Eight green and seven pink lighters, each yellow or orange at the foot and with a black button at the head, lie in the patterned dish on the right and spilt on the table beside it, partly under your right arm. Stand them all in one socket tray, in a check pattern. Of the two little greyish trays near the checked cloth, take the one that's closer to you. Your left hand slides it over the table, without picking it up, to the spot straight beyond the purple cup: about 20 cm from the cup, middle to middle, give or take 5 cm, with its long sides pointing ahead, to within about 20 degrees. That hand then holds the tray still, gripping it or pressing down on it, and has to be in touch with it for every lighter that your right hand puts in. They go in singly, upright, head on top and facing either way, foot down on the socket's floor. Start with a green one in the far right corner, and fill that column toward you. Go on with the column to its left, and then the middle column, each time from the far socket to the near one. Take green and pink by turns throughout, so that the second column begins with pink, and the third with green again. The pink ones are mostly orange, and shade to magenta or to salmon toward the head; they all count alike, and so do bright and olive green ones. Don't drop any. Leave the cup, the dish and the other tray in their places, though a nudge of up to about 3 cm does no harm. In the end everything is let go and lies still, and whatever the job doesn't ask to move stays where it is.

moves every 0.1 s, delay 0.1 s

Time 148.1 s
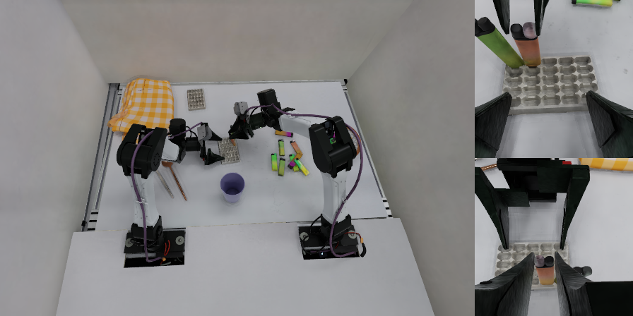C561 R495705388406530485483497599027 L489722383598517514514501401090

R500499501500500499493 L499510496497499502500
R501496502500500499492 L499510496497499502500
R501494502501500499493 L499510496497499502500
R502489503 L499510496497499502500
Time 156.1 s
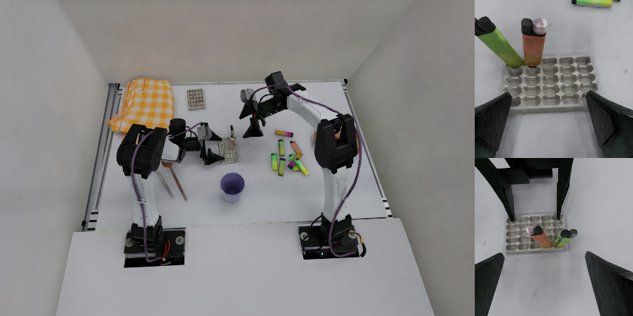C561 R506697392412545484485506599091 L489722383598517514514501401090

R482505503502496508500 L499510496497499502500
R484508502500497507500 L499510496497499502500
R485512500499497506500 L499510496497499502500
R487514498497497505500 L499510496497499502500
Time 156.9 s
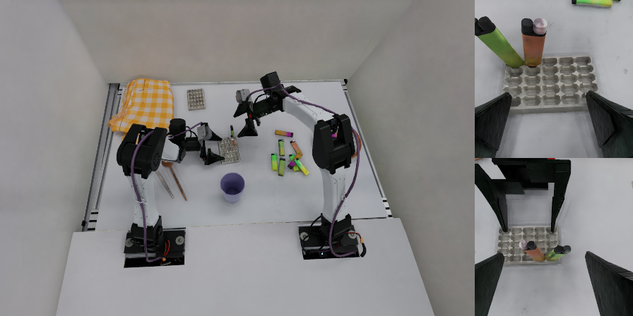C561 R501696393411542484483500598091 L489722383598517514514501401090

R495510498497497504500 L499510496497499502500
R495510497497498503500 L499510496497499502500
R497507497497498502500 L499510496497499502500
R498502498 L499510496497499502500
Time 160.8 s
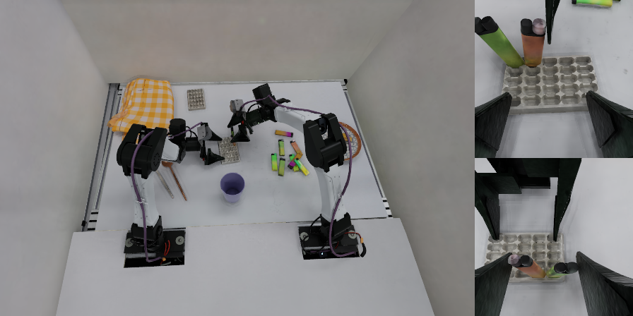C561 R495709392410539481481503598070 L489722383598517514514501401090

L499510496497499502500
L499510496497499502500
R500499500500500500492 L499510496497499502500
R500499500500500500492 L499510496497499502500
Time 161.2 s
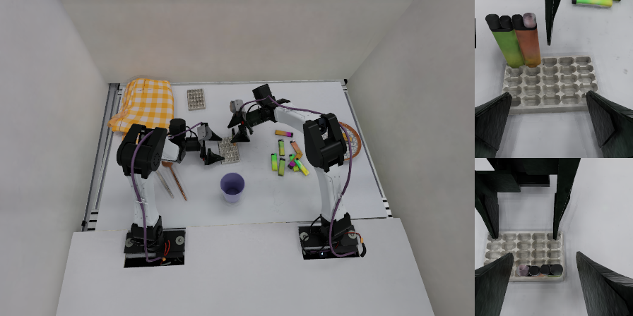C561 R495709392410539482481503598069 L489722383598517514514501401090

R500499499500500500493 L499510496497499502500
L499510496497499502500
L499510496497499502500
L499510496497499502500
R500499500500500500492 L499510496497499502500
R500499500500500500492 L499510496497499502500
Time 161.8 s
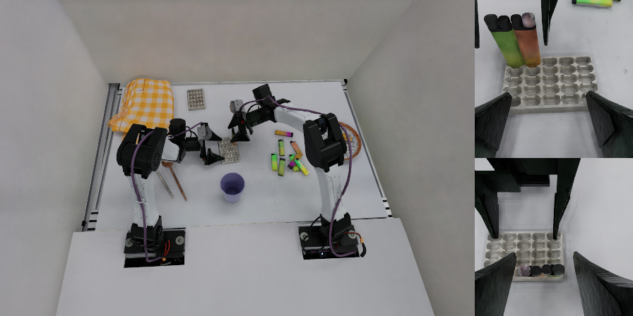C561 R495709392410539482481503598063 L489722383598517514514501401090

R500499500500500500494 L499510496497499502500
L499510496497499502500
L499510496497499502500
L499510496497499502500
R500499500500500500493 L499510496497499502500
R500499500500500500493 L499510496497499502500
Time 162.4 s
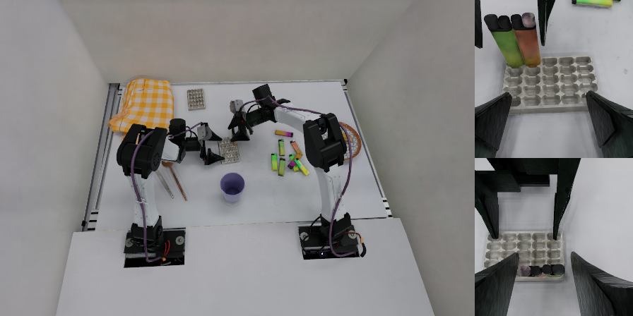C561 R495709392410539482481503598057 L489722383598517514514501401090

R500499500500500500494 L499510496497499502500
L499510496497499502500
L499510496497499502500
L499510496497499502500
R500499500500500500495 L499510496497499502500
R500499500500500500505 L499510496497499502500
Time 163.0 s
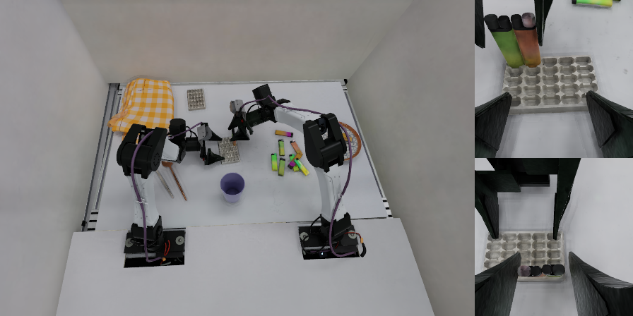C561 R495709392410539482481503598053 L489722383598517514514501401090

L499510496497499502500
L499510496497499502500
L499510496497499502500
L499510496497499502500
L499510496497499502500
L499510496497499502500
L499510496497499502500
L499510496497499502500
L499510496497499502500
L499510496497499502500
L499510496497499502500
L499510496497499502500
R500498500501500501514 L499510496497499502500
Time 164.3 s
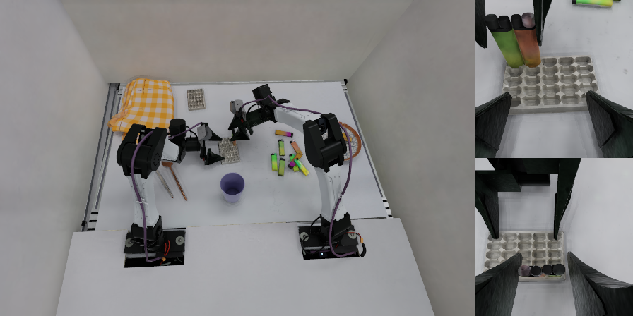C561 R495709392410539482481503598050 L489722383598517514514501401090

R500498500501500501511 L499510496497499502500
R500497500501500500515 L499510496497499502500
R501495500501500500507 L499510496497499502500
R502489501501500501506 L499510496497499502500
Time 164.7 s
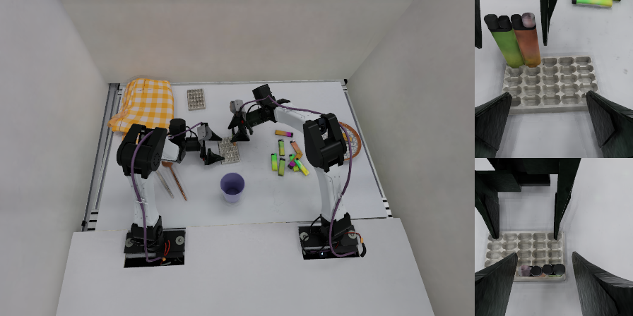C561 R495709392410539482481503598063 L489722383598517514514501401090

R503483501 L499510496497499502500
R507474502 L499510496497499502500
R510464504 L499510496497499502500
R518455507503500502500 L499510496497499502500
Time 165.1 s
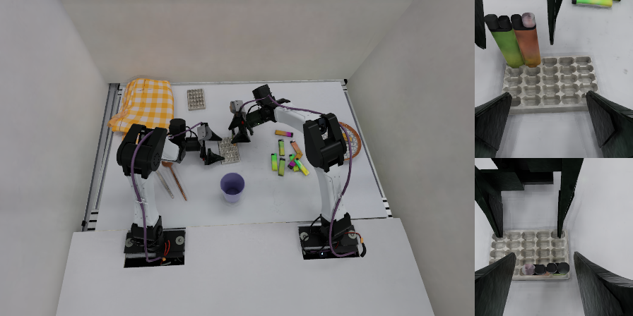C561 R496709391411540480481506598065 L489722383598517514514501401090

R526450509504500502500 L499510496497499502500
R536454510504499503494 L499510496497499502500
R542460508503499503494 L499510496497499502500
R541472497498502497471 L499510496497499502500
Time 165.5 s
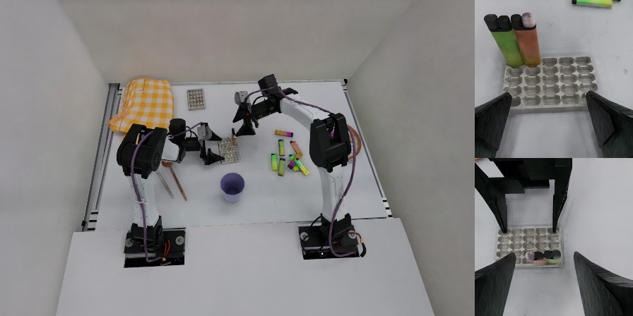C561 R502699394411541482483504598063 L489722383598517514514501401090

R537481486494505490474 L499510496497499502500
R534485480492507485481 L499510496497499502500
R533488478492509481500 L499510496497499502500
R536494479491511479500 L499510496497499502500
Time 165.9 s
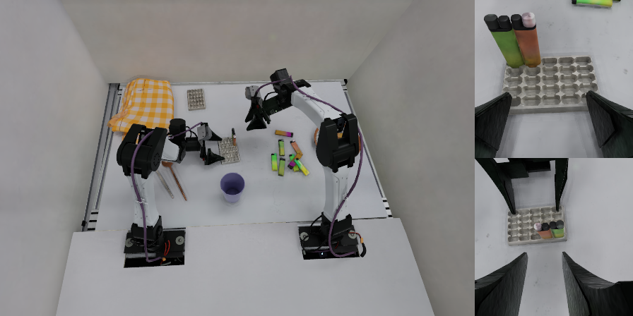C561 R512694393414548485488510599038 L489722383598517514514501401090

R539501479489514477500 L499510496497499502500
R541506479488515476500 L499510496497499502500
R543508480488516476500 L499510496497499502500
R544507481489517476500 L499510496497499502500
